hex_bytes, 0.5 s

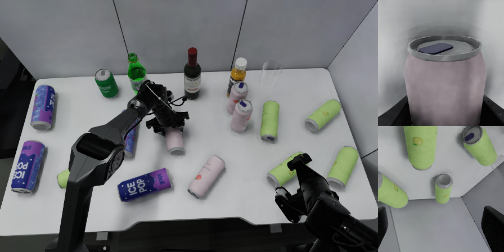R 310 669 207, 27 73 63, -58 -40 71, 88. L -61 842 419, 21 98 -7, 97 -20 14, 58. Camera 870, 0 89 46, 100 0 0

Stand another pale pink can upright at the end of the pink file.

8008008008008008001C87E981B7627F082280694D
